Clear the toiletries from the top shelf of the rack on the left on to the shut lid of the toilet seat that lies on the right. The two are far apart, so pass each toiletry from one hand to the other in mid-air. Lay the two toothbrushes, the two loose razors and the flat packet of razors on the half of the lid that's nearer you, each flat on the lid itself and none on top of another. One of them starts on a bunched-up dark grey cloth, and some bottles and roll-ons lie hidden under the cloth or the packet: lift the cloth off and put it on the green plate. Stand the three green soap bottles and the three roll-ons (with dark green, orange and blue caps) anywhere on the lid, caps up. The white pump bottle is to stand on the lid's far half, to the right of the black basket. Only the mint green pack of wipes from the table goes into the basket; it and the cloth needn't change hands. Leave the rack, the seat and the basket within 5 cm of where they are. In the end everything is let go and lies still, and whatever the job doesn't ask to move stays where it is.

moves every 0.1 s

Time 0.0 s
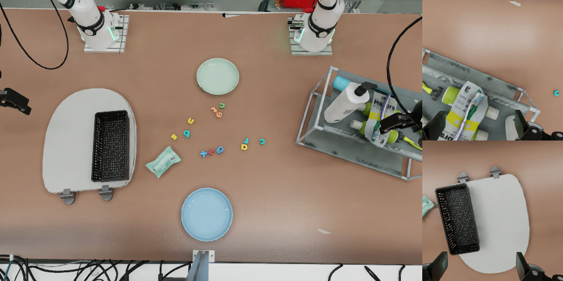C571 R365658328502600499401502510089e363594447 L632669319503600502400503495089e625598437

L493488514493499500500
L486477527486497500500
L477463545479496500500
L472452564475495499500
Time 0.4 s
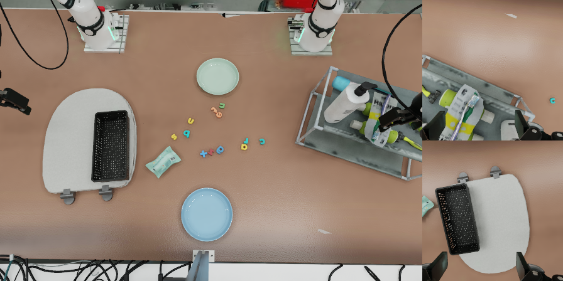C571 R365658328502600499401502510089e363594447 L628664321503599490400502493089e625595446

L479461560481496499500
L481463565480496498500
L483465563478495497500
L480463562475494496500
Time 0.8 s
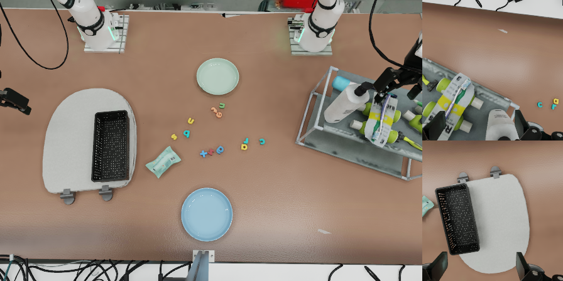C571 R365658328502600499401502510089e363594447 L620651335503595470401500488089e624590475

L476459566473494496500
L478464565474495495500
L482470562475495495500
L487479554478495495500
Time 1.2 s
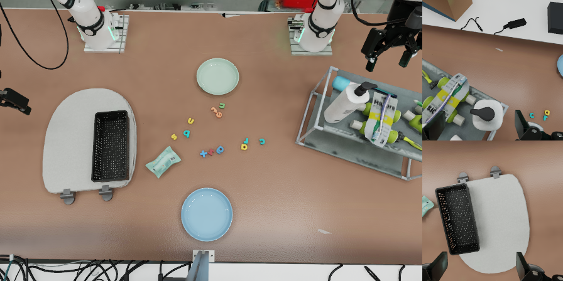C571 R365658328502600499401502510089e363594447 L611639351508585448401499484089e624595502

L492502544482496496500
L495522535484496496500
L497534528487497497500
L501528519491497497500
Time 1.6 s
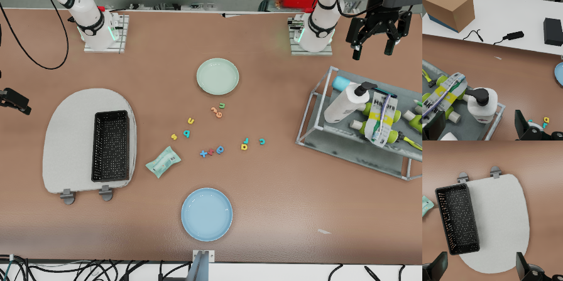C571 R365658328502600499401502510089e363594447 L607644360511578438402499482089e623602517

L504524513494498498500
L507518508495498498500
L507516505496498498500
L506515504496498498500
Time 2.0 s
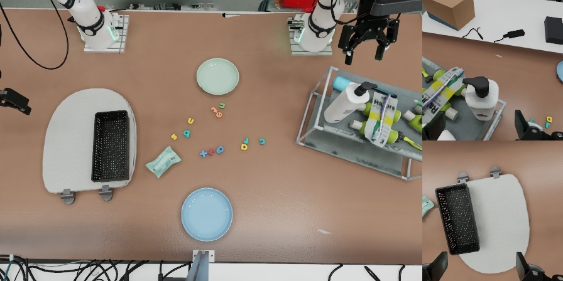C571 R365658328502600499401502510089e363594447 L607652362511576436402499482089e623604520

L506512504496498498500
L505509504496498497500
L506506504497498497500
L506505503497498497500
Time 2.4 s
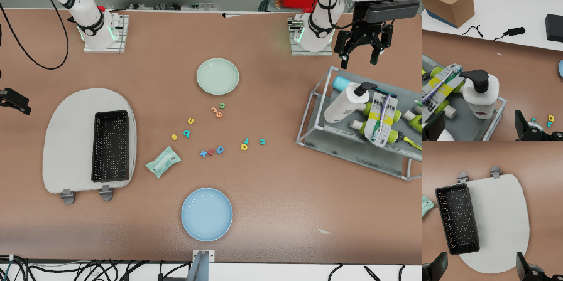C571 R365658328502600499401502510089e363594447 L607657362511576436402499482089e622604520

L507504503497498498500
L507504502496498498500
L507502502496498498500
L507499502496498498500
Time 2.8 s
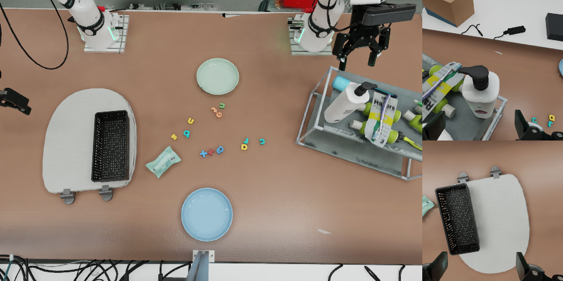C571 R365658328502600499401502510089e363594447 L607659363511576436402498482089e622604520

L507496502497498497500
L507495502497498497500
L506494502497498497500
L507494502497498497500
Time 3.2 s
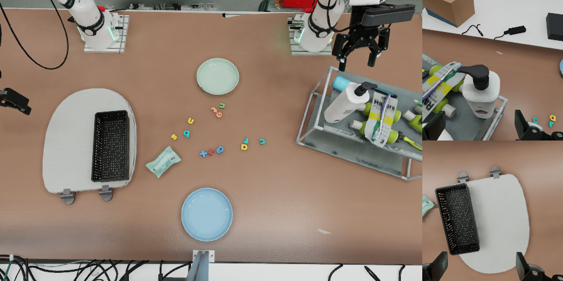C571 R365658328502600499401502510089e363594447 L607660362511576436402499482089e622604520

L506494502497498498500
L505495502497499499500
L504497502
L502500502
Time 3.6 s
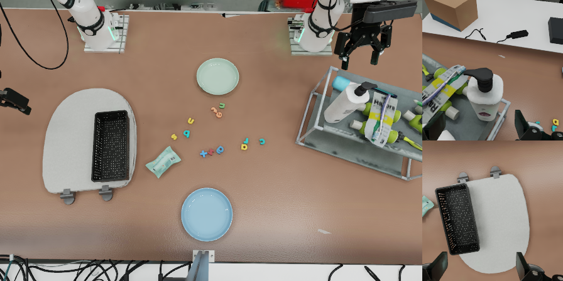C571 R365658328502600499401502510089e363594447 L609658363513574434402500480089e621606522

hold
hold
hold
L498500498
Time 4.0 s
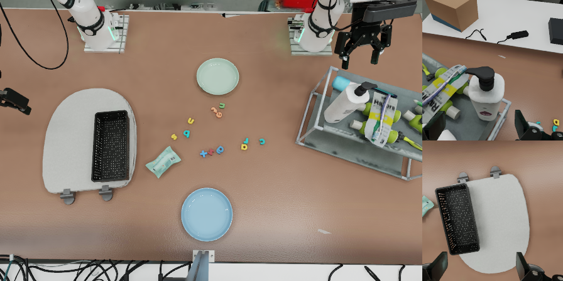C571 R365658328502600499401502510089e363594447 L609658363513574434402500480089e621606522

L498500498
L499500499
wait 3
L500505491501506500500
L502510484501511500500
L503520476501514500500
L502528472502513500500
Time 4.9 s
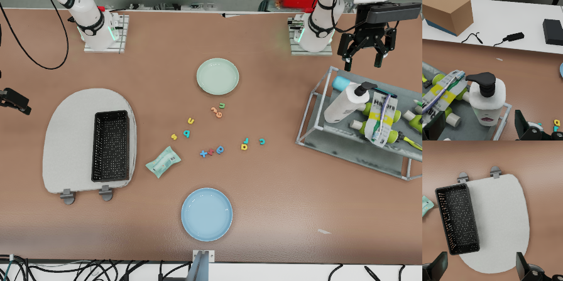C571 R365658328502600499401502510089e363594447 L611659360509572431401500487089e623605520

L498532471503511501500
L495525478503508500500
L494521481503506500500
L494517483502504500500
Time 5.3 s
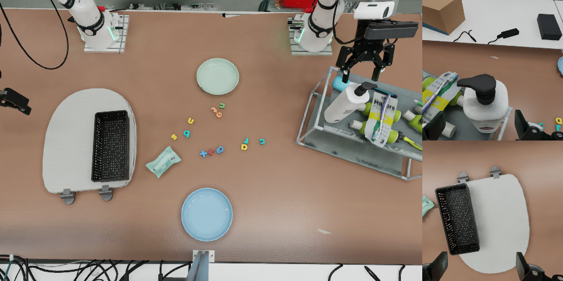C571 R365658328502600499401502510089e363594447 L611666355505573432400500493089e624600512

L495514484502504500500
L497512485502503500500
L498512485502503499500
L499510485
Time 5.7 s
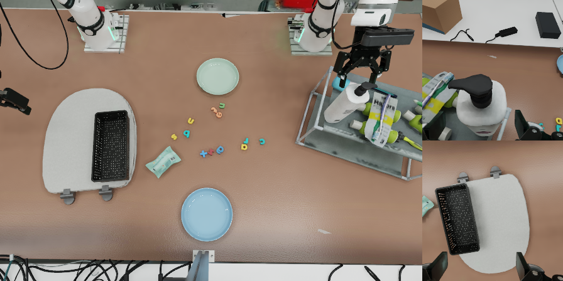C571 R365658328502600499401502510089e363594447 L610669353504573432400500494089e624598509

L500509485
L501509485
L502508485
L502506487
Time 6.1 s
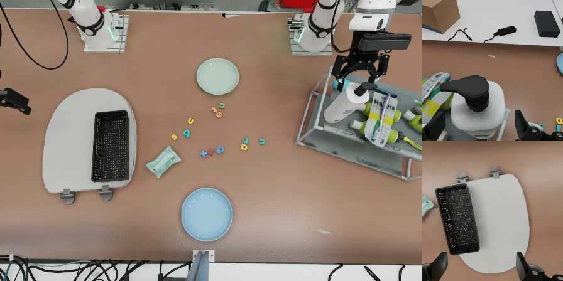C571 R365658328502600499401502510089e363594447 L610671351503574432400500495089e624596506

L503504489
L503502490
L503502491
L503501491
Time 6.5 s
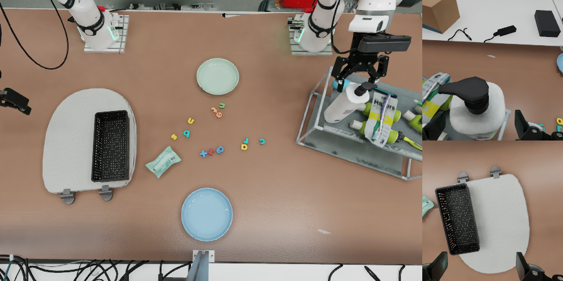C571 R365658328502600499401502510089e363594447 L610672350503574433400500495089e624596504

L503502492
L502502493501500500460
L501502496500500500460
L500501499500500500460
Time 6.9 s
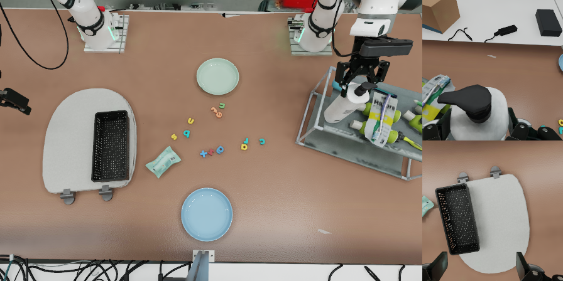C571 R365658328502600499401502510089e363594447 L610672348503574433400500495069e623595502

L500500501500500500460
L500500503500500500460
L500500503500500500460
L500500503500500500460
